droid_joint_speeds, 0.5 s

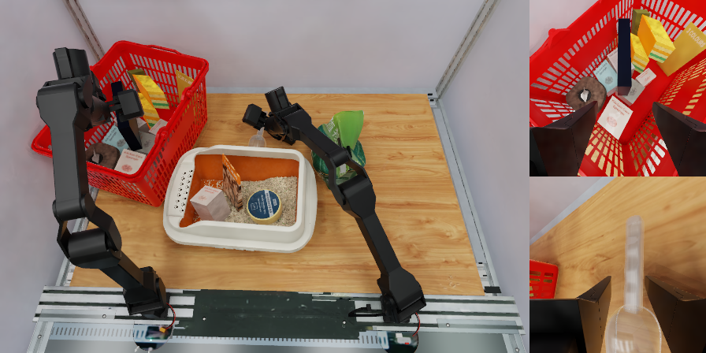R joints 30 151 132 -28 -6 48, 565 41 37, 53 43 -73, -10 -83 -55, 35. L joints 13 93 111 -73 -4 -6, 376 403 311, 54 20 -82, 34 -94 0, 58. Camera -158 2 945, 50 3 -86, 2 -100 -2

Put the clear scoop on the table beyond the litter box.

[0.00, -0.11, -0.08, 0.05, -0.01, 0.00, 0.45, 0.00, 0.00, 0.00, 0.00, 0.00, 0.00, 0.32]
